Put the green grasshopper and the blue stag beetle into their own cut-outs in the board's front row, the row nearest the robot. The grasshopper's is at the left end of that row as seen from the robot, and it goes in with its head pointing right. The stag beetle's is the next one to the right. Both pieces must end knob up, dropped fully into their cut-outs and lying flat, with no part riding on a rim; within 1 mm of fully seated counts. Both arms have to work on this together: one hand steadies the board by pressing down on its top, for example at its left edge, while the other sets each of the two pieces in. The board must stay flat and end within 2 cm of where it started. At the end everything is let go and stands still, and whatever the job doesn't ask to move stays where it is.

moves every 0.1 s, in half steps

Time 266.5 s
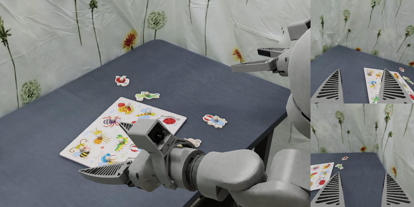C535 R562653519432538563568501573119e667608395 L472649420429534561555473579119e605610324

R495516488499496498460 L493508517497510500460
R490532477499494498460 L485518534494520502460
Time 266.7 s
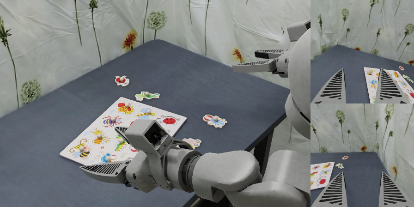C535 R561655518432539562567501574088e667608395 L471650421431535564558475577087e602613323

R478558453498486494460 L477532562493534504460e381588461
R471576433495480491460 L469544577490542504460e341594458
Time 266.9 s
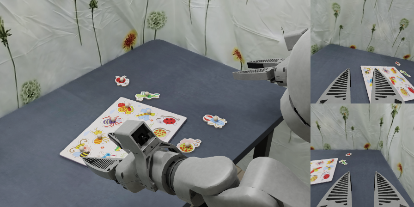C535 R559661513429541558563501577055e669607397 L469655427439537570568477570054e590621320

R460582418491472487466 L462558591485548505460
R454582413490468482489 L458568595487552506460
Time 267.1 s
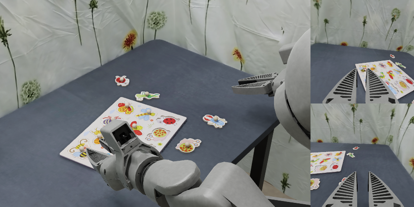C535 R555670504426547549555501583031e672608400 L466662437452540578579481558015e572629317

R456562422491468481500 L457576588487550506474
R459540432493470482500 L456578578487546506495
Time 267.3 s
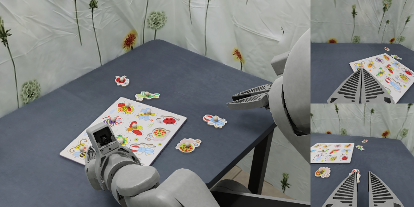C535 R552675498425552541548500588031e673611403 L463669443463543582586483548000e557633317

R470526457495480488500 L462562563490536506500
R484522479498488494500 L464550547492528507500
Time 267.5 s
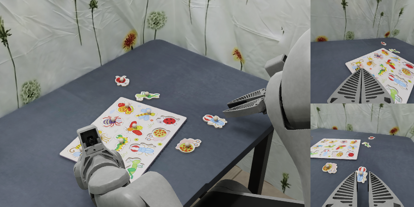C535 R548678493424556533540500591031e674615408 L460678451476546585593486534000e541634318

R493514492 L477524525497514505500
R499506498 L485502507
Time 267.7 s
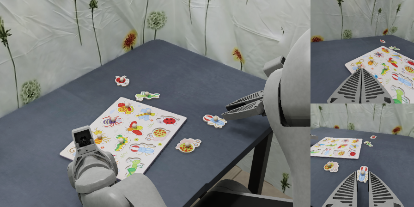C535 R548679492424557532539500592031e674616409 L458680453479547586594488530000e536633319

L497498503
hold
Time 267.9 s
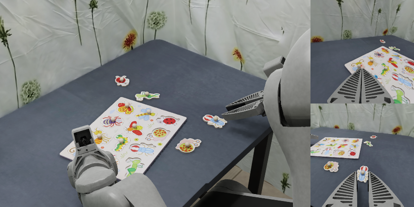C535 R548679492424557532539500592031e674616409 L458679453479547586595488530000e535633320

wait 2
R481512509 L498504501
R462522517 L498510501
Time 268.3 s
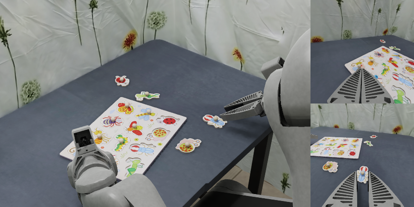C535 R546681493424557532539500592031e673619410 L458680453478547586595488530000e535633320

R460522519 L497516500
R469520516 L497518500
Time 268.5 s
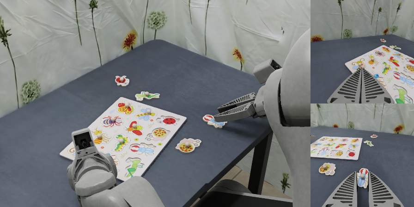C535 R542683495424557532539500592031e670623413 L457682453478547586595488530000e535634320

R482516507 L500516500
R494512502 L501512502
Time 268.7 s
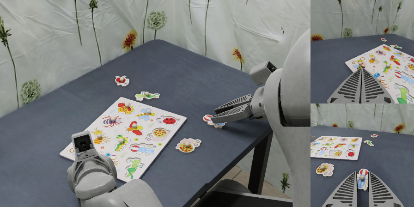C535 R541685495424557532539500592031e669625414 L457683453478547586595489530000e535634320

R497508500500500500495 L501508502
R497502500501500502495 L501508502
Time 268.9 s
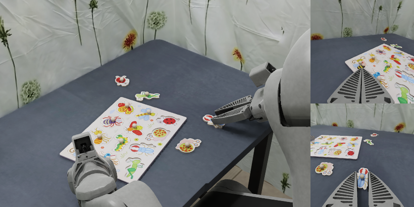C535 R541686496424557532539500592028e669625414 L457684453478547586595489530000e535634320

R496500498501500502493 L501506502
L500504500
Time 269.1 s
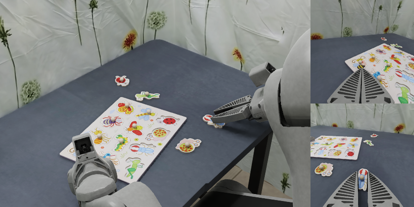C535 R541686496424557532539500592023e669625414 L457685453478547586595489530000e535634320

R500500497500500500483
R500500497500500500485
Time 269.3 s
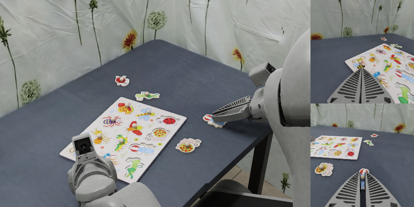C535 R541686496424557532539500592011e669625414 L457685453478546586595489530000e535634320

hold
hold
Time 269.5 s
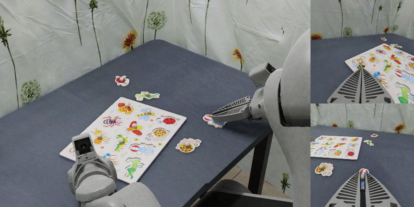C535 R541686495424557532539500592011e669625414 L457685453478546586595489530000e535634320

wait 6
R497482497 L502504499
R495462497 L502504499
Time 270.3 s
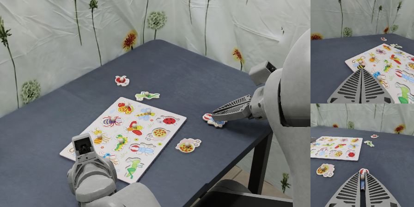C535 R540683495424557532539500592011e669625414 L457685453478546586595489530000e536634320

R462456475501494502500 L502504499
R428458454503490503500 L502504499
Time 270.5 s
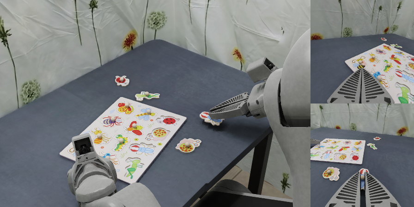C535 R536680490423557530536500593011e667627415 L457685453478546586595489530000e536634320

R402470445504482505500 L502504499
R389484443504476502500 L502504499
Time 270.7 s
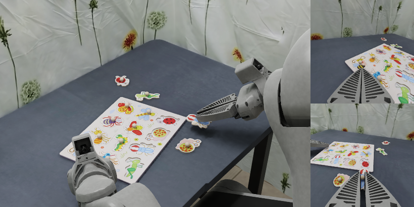C535 R528677485421555526532501595011e665630418 L457685453478546586595489530000e536634320

R385494444503472500500 L502504499
R380492448503470500500 L502504499
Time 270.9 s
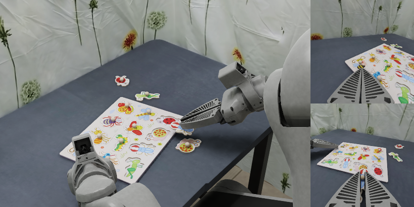C535 R514678476419556515519501598011e656639427 L457685453478546586595489530000e536634320

R384494449503472500500 L502504499
R388494454502472499500 L502504499
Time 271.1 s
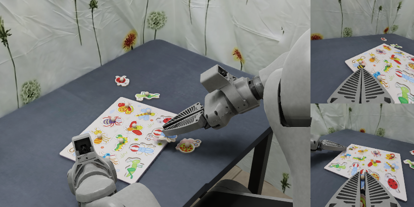C535 R503678469418557507509500600011e647645435 L457685453478546586595489530000e536634320

R410504464502478499500 L502504499
R430508474500484500500 L502504499
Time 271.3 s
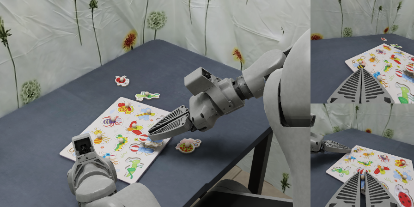C535 R495679466418557502502500600011e639648440 L457685453478546586595489530000e536634320

R459516480498492501500 L502504499
R481516493 L502504499
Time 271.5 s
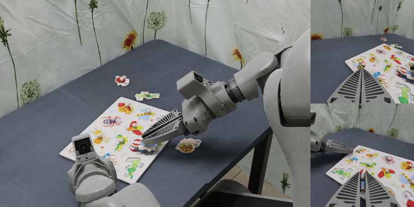C535 R492681465418557500500499600011e637649442 L457685453478546586595489530000e536634320

R492508494 L502504499
R498504494 L502504499
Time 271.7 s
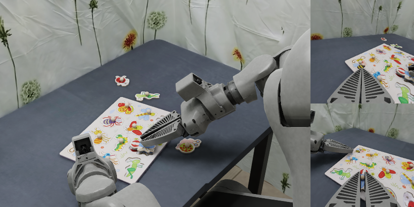C535 R492682465418557500500499600011e637649441 L457685453478546586595489530000e536634320

R498500494 L502504499
R498498494 L502504499
R499498496 L502504499
R499498496 L502504499
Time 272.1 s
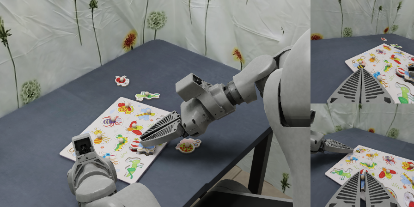C535 R491682465418557500500500600011e637649441 L457685453478546586595489530000e536634320

R499498496 L502504499
L502504499
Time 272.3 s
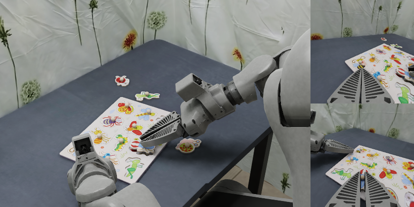C535 R491682464418557500500500600011e637649441 L457685453478546586595489530000e536634320

L502504499
L502504499
L502504499
R498504501 L502504499
R497508503 L502504499
R497508503 L502504499
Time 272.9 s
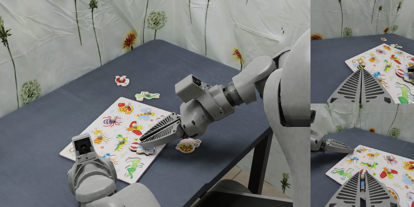C535 R491683464418557499499500600011e637649441 L457685453478546586595489530000e536634320

R498508501 L502504499
R500506503 L502504499
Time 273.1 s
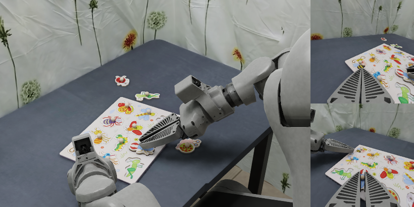C535 R491683464418557499499500600011e637649441 L457685453478546586595489530000e536634320

R501506502 L502504499
R501504502 L502504499
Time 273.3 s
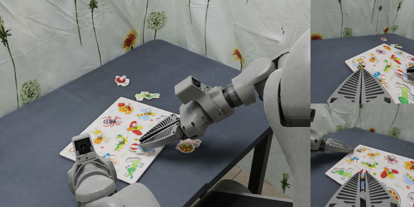C535 R491684464418557499499500600011e637649441 L457685453478546586595489530000e536634320

R503504503 L502504499
R503504503 L502504499
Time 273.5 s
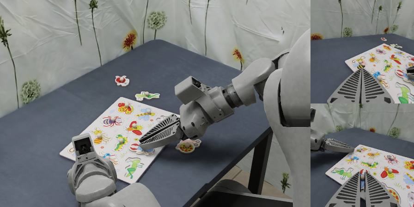C535 R491684464417556499499500600011e637649441 L457685453478546586595489530000e536634320

R502504506 L502504499
R500502506 L502504499
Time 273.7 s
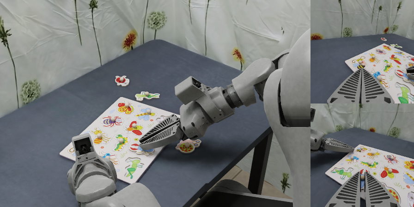C535 R491684464417556499499500600011e637649441 L457685453478546586595489530000e536634320

R498502504 L502504499
R498502501 L502504499
R500502500 L502504499
R501504502 L502504499
R501504502 L502504499
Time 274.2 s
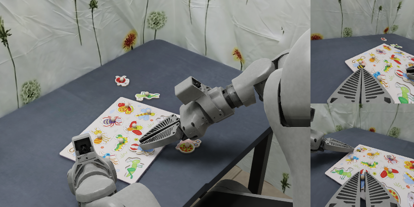C535 R491684464417556499499500600011e637649441 L457685453478546586595489530000e536634320

R501504502 L502504499
R501504502 L502504499
